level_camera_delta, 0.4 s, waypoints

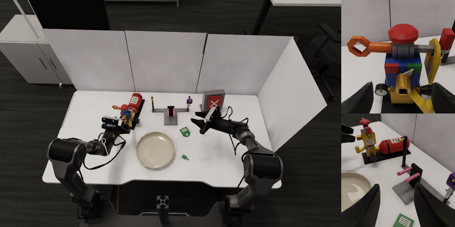R 128 802 515, -79 33 51, 55 1 84, 36. L -248 902 556, 20 37 91, 98 1 -22, 62. Camera 1028, 1 83 55, 100 -1 0

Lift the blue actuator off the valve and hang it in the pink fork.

R500500500500500500499 L508508529501500500501
